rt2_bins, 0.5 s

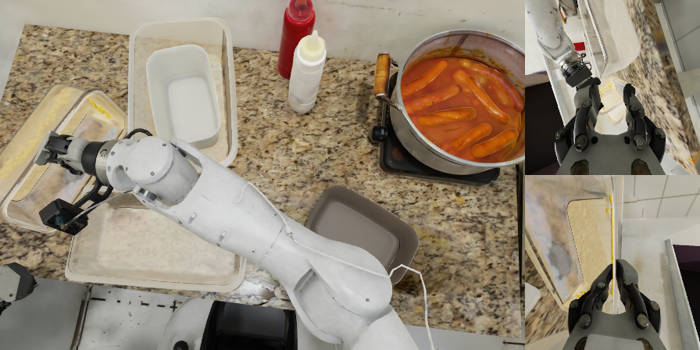R 389 390 140, 9 95 -30, 12 29 95, 4. L 174 379 110, 66 -65 -38, -25 29 -92, 37. Camera 239 -9 771, 24 3 -97, 13 -99 0

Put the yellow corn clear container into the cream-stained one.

0 128 127 162 127 128 128 255 128 128 128 128 128 128 174
